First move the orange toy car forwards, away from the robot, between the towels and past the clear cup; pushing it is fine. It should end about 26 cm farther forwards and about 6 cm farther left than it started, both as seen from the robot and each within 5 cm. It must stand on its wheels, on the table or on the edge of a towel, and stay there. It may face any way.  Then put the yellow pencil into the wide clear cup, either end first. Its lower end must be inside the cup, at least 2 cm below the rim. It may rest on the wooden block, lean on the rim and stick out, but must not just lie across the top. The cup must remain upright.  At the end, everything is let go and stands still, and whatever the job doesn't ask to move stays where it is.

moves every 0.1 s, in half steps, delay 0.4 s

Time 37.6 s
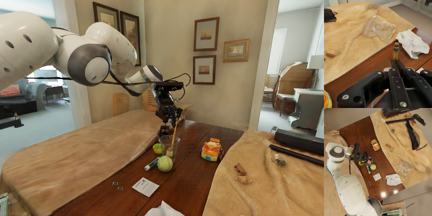C516 R515567400528545415406496466006e441498361

R504536516509502494494
R505536515509502494494
R505536515508502495494
R505534515508502495494
R505534515508502495494
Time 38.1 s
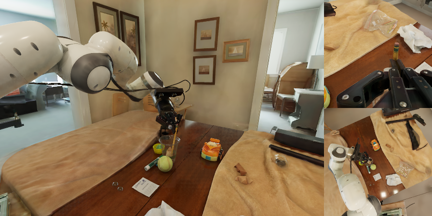C516 R515573401528545415406496466006e441503363

R503530514508502495494
R503524514508502495494
R502518513508502495494
R503516514508500495494
R503514511508500495494
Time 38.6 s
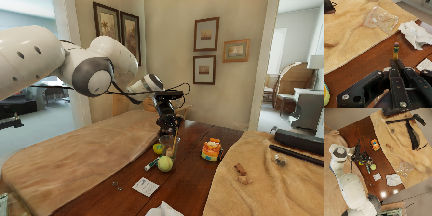C516 R515576401528546416406496466006e441505364

R503514511506500494494
R500512507505502496494
R500510504
R498508503
R499504502
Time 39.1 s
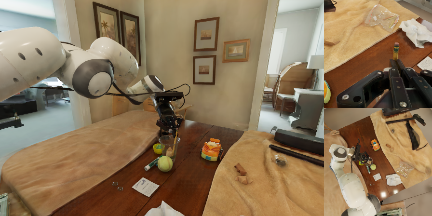C516 R516577403529547416406498466006e441506364

hold
hold
hold
hold
R498500499499500502540
